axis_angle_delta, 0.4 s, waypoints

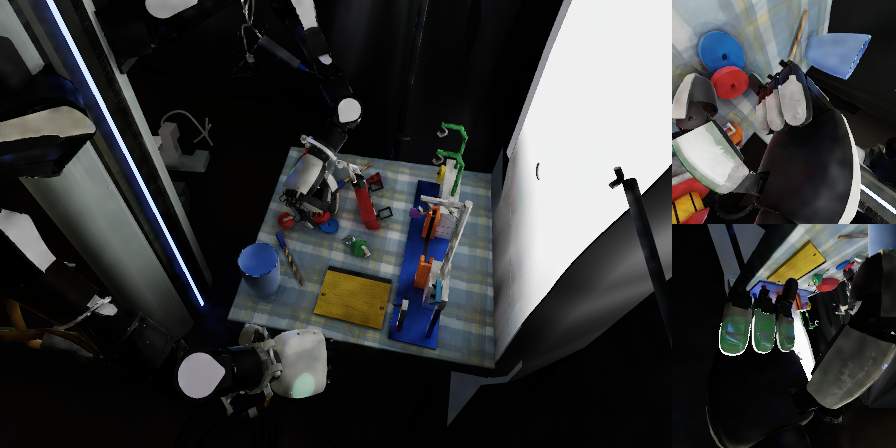R 350 -300 113, -34 83 -45, -92 -18 36, 65, tips 47 123 71, 58 37 85, 27 85 -4, 45 78 -12, 57 81 -32. L 339 39 15, -3 3 -100, -57 -82 -1, 41, tips 36 -106 74, 40 -42 81, 18 -76 6, 34 -76 -8, 48 -75 -21. Camera 505 -573 815, -13 59 -79, 98 21 0

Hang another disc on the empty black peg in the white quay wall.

right position: 0.0 0.0 0.0; gripper: 7.1; thumb: 0.0 -0.1 0.0; index: 0.0 0.0 0.0
left position: 1.9 0.7 4.0; rotation: 0.15 -0.97 -0.18 9.0; gripper: 2.6; thumb: 0.0 0.0 0.0
